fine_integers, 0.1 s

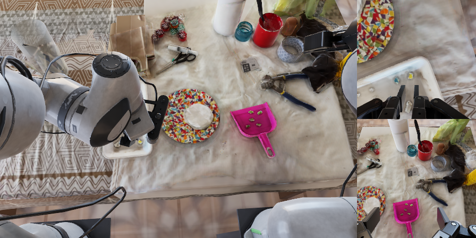R 350 -344 400, 48 2 -87, 1 -100 -1, 88. L 300 89 88, -2 -1 -100, -95 31 1, 17. Camera -3 -2 863, 41 -5 -91, -6 -100 2
34959,-34394,39955,-30265,-34,-7817,8840,29961,8942,8782,18339,-25284,-45,1749

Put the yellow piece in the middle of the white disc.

34959,-34394,39957,-30266,-34,-7818,8840,30329,8713,5232,16587,-26691,-39,1815
